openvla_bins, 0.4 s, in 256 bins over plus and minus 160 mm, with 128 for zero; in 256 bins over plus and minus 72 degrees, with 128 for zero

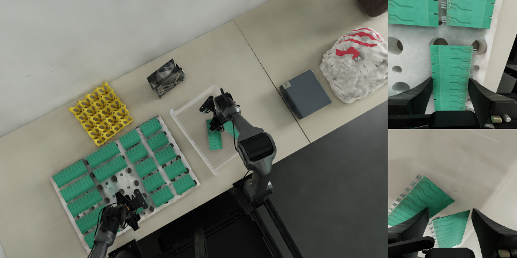R 128 -34 1105, 9 30 95, 62 -76 18, 73. L -256 332 1022, 4 21 98, 52 83 -19, 59. Camera 1111, 0 -15 -99

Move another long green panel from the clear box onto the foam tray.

125 133 127 127 123 126 190 125 121 107 127 126 119 47
